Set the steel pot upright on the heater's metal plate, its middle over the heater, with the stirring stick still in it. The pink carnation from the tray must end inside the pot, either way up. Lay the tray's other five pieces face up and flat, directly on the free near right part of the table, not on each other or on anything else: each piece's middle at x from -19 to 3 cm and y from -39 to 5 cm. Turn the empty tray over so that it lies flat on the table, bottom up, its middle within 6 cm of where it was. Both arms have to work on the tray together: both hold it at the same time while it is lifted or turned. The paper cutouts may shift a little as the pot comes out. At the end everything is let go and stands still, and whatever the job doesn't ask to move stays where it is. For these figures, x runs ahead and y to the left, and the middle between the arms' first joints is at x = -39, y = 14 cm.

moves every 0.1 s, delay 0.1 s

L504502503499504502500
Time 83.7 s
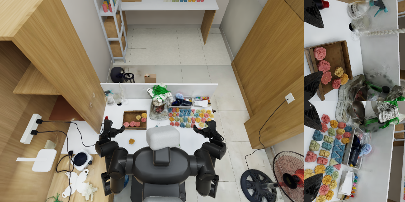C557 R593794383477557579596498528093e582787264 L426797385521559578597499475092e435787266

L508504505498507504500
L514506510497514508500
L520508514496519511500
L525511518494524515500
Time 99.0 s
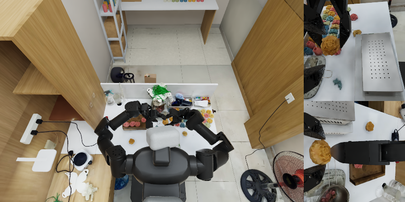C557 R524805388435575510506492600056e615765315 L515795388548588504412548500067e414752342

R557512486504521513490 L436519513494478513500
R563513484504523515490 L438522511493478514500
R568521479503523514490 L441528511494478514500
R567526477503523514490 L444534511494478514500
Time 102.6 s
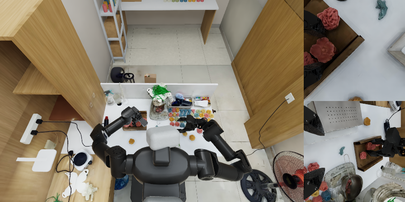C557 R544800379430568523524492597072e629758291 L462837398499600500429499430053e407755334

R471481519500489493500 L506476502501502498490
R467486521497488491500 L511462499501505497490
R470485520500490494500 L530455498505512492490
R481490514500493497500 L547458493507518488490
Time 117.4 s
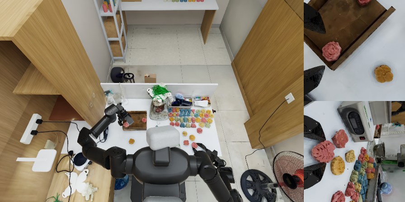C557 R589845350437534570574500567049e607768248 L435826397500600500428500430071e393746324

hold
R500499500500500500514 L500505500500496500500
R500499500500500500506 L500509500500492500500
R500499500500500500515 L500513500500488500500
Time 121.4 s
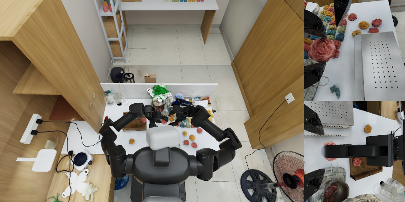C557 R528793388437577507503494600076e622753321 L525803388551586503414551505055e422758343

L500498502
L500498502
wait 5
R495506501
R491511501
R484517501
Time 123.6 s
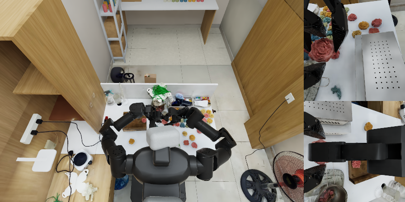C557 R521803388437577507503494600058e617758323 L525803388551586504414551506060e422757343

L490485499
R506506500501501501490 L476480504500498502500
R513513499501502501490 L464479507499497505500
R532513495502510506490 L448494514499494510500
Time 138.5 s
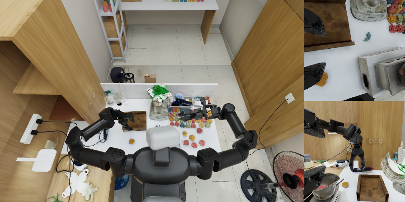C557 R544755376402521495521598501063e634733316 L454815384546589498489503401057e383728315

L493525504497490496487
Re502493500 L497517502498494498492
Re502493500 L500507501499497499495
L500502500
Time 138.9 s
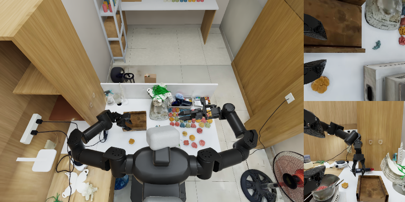C557 R544755376402520495520598501063e634732316 L450824386550587501502500400043e384732314

hold
hold
hold
hold
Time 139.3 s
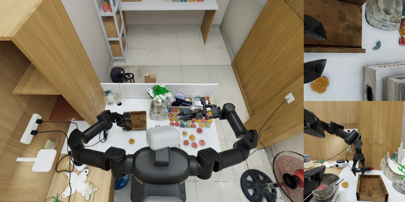C557 R544755376402521495521598501063e634732316 L450824386550587501503500400042e384732314

hold
hold
hold
L503507500
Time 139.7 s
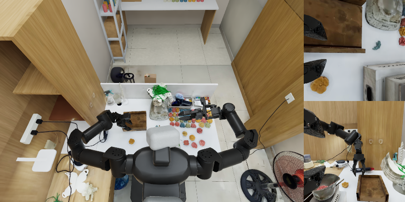C557 R544755376402521495521598501063e634731316 L450824386550587501503500400042e384733314

L506515499
L506524498500501500500
L505529497
L502525497499501500494
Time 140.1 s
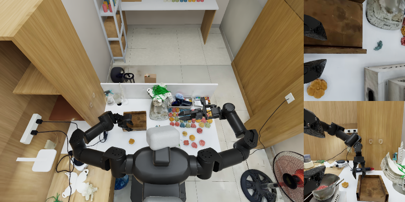C557 R544755376402521495521598501063e634731316 L452831386550587502503501400042e385735316

L501518498499501500494
L499509500500500500492
L500503499500500500495
L500501499500500500477
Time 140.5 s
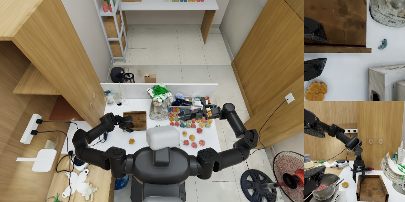C557 R544755376402521495521598501063e634731316 L453836386550586501502500400035e386738317

L500501500500500500479
L500501500500500500472
L499501499500500501481
L499492499500500501485
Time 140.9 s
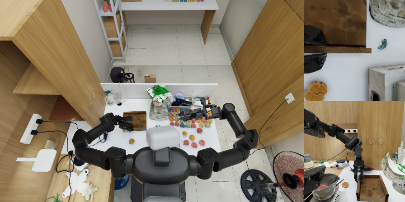C557 R544755376402521495521598501063e634731316 L453837386550586501502500400015e386738317

L500482499500500500485
L501464499500500499485
L503451499
L508440491502500497490
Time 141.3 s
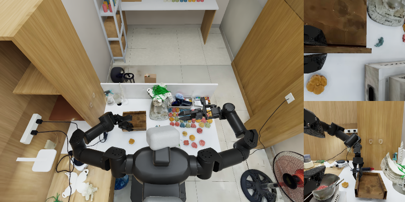C557 R544755376402521495521598501063e634731316 L453828383550587500503498400015e384734314

L511434481502500495490
L511433476502500494490
L511433476502500494490
L513434475502499495490
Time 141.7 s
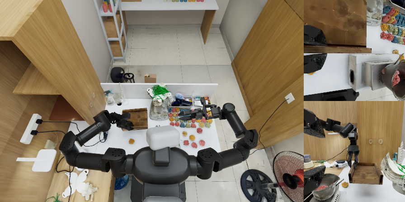C557 R544755376402521495521598501063e634731316 L457802375557582500503498400015e379723304

L515434475502499495490
L526440476502500496490
L536446478502500497490
L550455480503501497490
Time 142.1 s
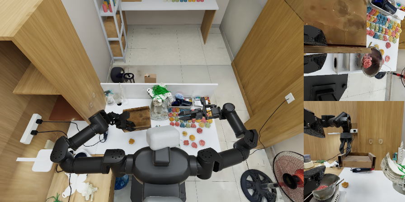C557 R544755376402521495521598501063e634731316 L467778364562578501506497400015e378715297

L558464483503501497490
L563470483503502498490
L563471485503502498490e532526576
L554474487503502498490e536523569
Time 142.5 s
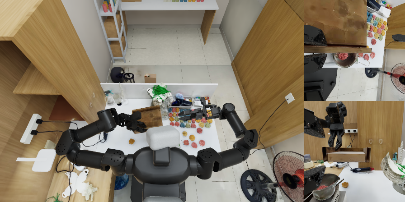C557 R544755376402521495521598501063e634731316 L490765356564577503507498400015e382718313

L548476490502502496490
L530484495
L519491497
L508496500
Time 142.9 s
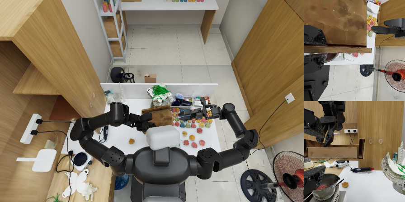C557 R544755376402521495521598501063e634731316 L506758353567574503505499400015e393722334

L503498500e500495500
Le497495497
L499499502
hold
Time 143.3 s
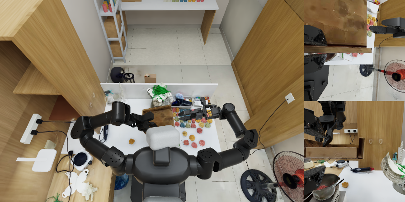C557 R544755376402521495521598501063e634731316 L508758353567575503505499400015e394721335

hold
hold
R490502500
R481504500
R470506497
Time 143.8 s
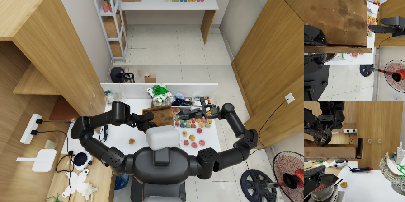C557 R542756377402521496521598501063e634732317 L508757353567575503505499400015e394720335

R464509496
R470507494500498500495 Le497494496
R479505496500499500495 Le496493496
R489502499499500500493
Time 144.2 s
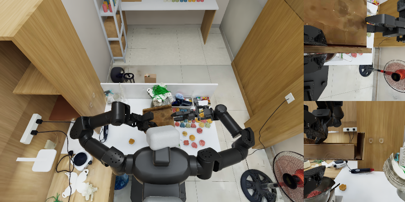C557 R530758376402521496521598502062e633734318 L508757353567574503505500400015e393719335

R496502497499499501495
R499501498500499501476
R499501499500500500477
R499500501500500500465
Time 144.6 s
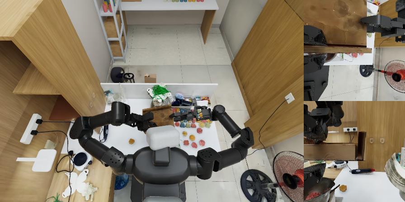C557 R528759376402521495521598502046e633734318 L508757353567575503505500400015e393719334

R500500500500500500475
R500499500500500500484 L500500499500500500514e497494497
R500499500500500500483 L500499499500500500509e497493496
R500499500500500500483 L499499500500500500519
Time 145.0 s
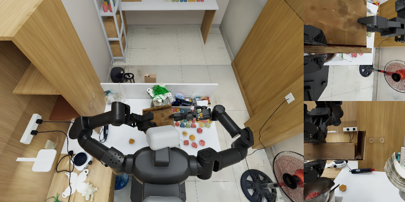C557 R528759376402521495521598501033e633734318 L508757353567574503505500400019e393718334

L499499500500500500514
L494493500496498498509
L489486500492497495500
L479473504485494491500
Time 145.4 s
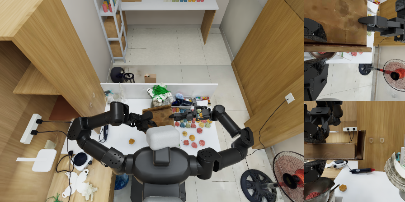C557 R528759376402521495521598501033e633734318 L506755352568573501506496400034e391717331

L472464505480492489500
L465461511475489486500
L461462511471489483500
L462493520470488483523
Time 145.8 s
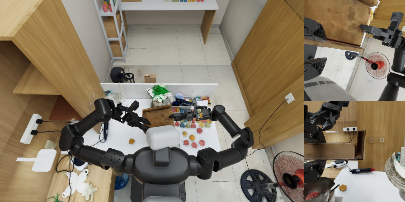C557 R528759376402521495521598501033e633734318 L494741352581557486511462408035e383716317

L467523526470487484523
L469545525467488485538
L469549527468489484527
L482544524468489484525
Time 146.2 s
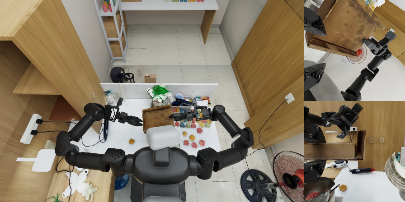C557 R528759376402521495521598501033e633734318 L482746360594530482509429430061e379719307

L495537520468488484515
L508528516469489483508
L513525514469490484500
L516519511474492487500
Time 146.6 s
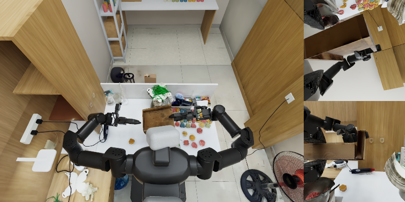C557 R528759376402521495521598501033e633734318 L480760369600494493492404475087e382730311

L516515510479493490500e509526505
L514506508488496494500e507519503
L512499507495498497500
L506495506499498499493
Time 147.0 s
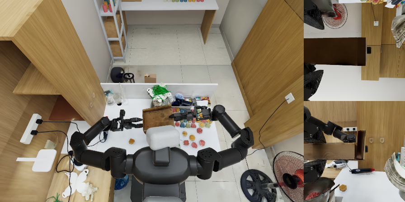C557 R528759376402521495521598501033e633734318 L487765372598480504480402499087e385739314

L501499503500499500493
L499500501500500500473
L499500502500499500476
L499500502501499500464
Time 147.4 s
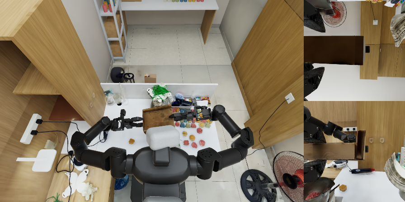C557 R528759376402521495521598501033e633734318 L488764373598479505479402500071e386739314

L499500501501500500474
L499500501500500500483
L499500501500500500483
L499500501500500500483
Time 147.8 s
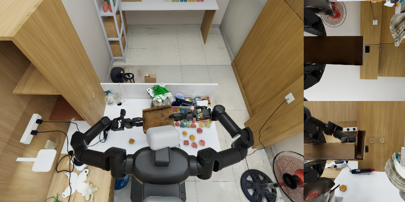C557 R528759376402521495521598501033e633734318 L488764373598479505479402499058e386739314

hold
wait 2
R500500501504499501490 L500500500504498500490
R500501501508498501490 L500500500509497501490
R500500502515496502490 L499499499516497502490
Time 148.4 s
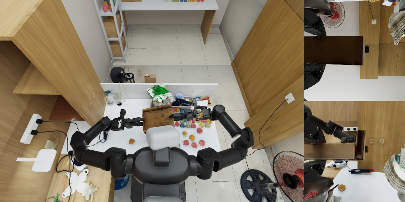C557 R528759376402521495521598504033e632735318 L488764374598479505479402496058e385739314

R500500502521495502490 L499498499521496502490
R499498503529494503490 L499497499528494502490
R499498504535493504490 L499497498534492503490
R499498503537492504490 L499497497537492504490
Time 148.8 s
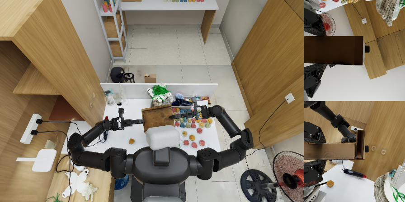C557 R528759378402518494514589542033e632738317 L488764374598482506486410458058e383736309

R499499501539492504490 L499498496538493504490
R499499500539493504490 L500499496539493504490
R499499500539493504490 L500499496538493504490
R500500500538494504490e496520487 L500500496538494504490
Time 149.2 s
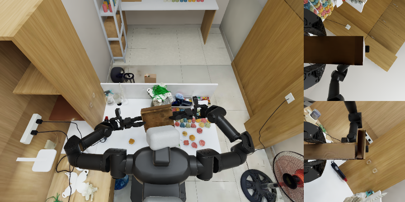C557 R528758379401514493501550586033e633741312 L487762373599486507499450414058e381733304

R500500500538494505490e493526489 L500500497538494504490
R500500500538495506490 L499500499538495504490
R500500500538495505490 L500500499539495504490
R500500500539496505490 L500499499539495505490e504515498
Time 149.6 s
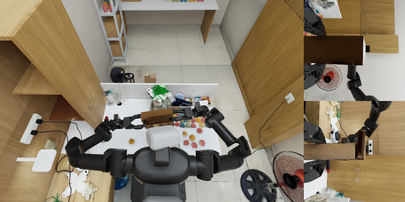C557 R527757379401510491490492599033e630750308 L487762373599490508509508401058e381735303

R500499500539496506490 L499498500539496505490e504515498
R500499499539496506490e472537505 L499498500539496504490
R500499500539497506490e467537508 L499498500539496504490
R501499500539498507490 L499497500539497505490
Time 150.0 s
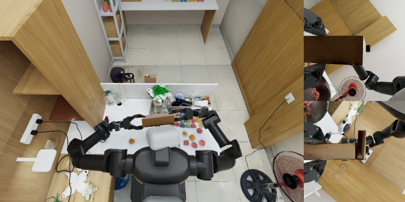C557 R527757378401507489487437576033e621762310 L487761372599494510512563423058e383740304

R501498500539498507490 L500496501540498505490
R501498500537498506490 L500496502537498505490
R500498501534499506490 L499495502534498505490
R500498501528500505490 L499496500528499504490
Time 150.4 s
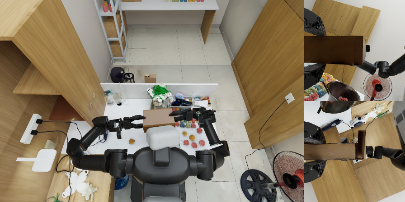C557 R528757377401503488494405530033e608771316 L487761372599498511505595470058e383741304

R500498501522500504490e477506516 L499496500522499503490e499502492
R501498501514500503490e484504511 L500497500515499502490e500504493
R500498502509500502490 L500498500509500501490
R501498502504500502517 L501498499504500500490
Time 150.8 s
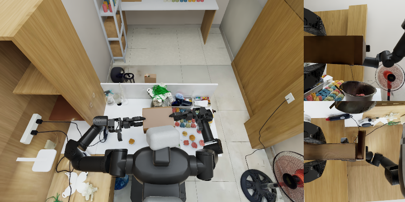C557 R527757376401501487499400502033e600774321 L487760372599500512500600498058e382740302

R502498501501500501517
R501499500500500500525
R501500500500500500517 L501498499
R507500498500503500510 L492498497500497500490
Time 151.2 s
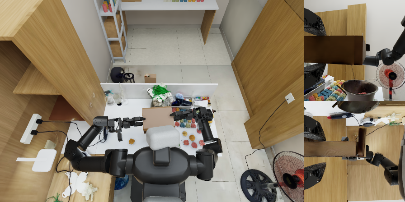C557 R528756377401500488500400500053e600773321 L487761372599501513499600500058e382737301

R513500496500505500500 L483498494500493500490
R525501492500509500500 L476503490498490502490
R518502494500507500500 L479506487498491503490
R522502493500509500500 L469511480496488506490
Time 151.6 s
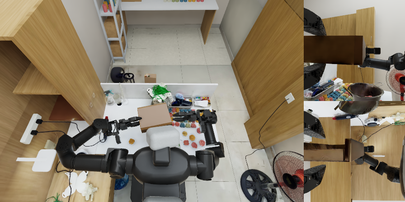C557 R535756376400500496500400500059e603775315 L479758372597498525501600501058e379714300

R526501491500511501500 L449515483495477504490e516426484
R532502490500512501500 L436518487496470505490e516444477
R522502493499508500500 L444533503495467504490
R514502496499505500500 L455544520495466504490
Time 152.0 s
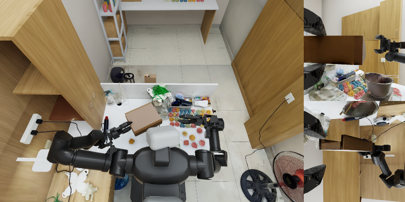C557 R545756373401499510501400500059e605778304 L459765368582506557495600497058e383688297

R506501497e494505493 L469550528496470502490
R501501498e493505497 L478552532497472501490
R498499499 L485556531497477500490
L491558527498482499490
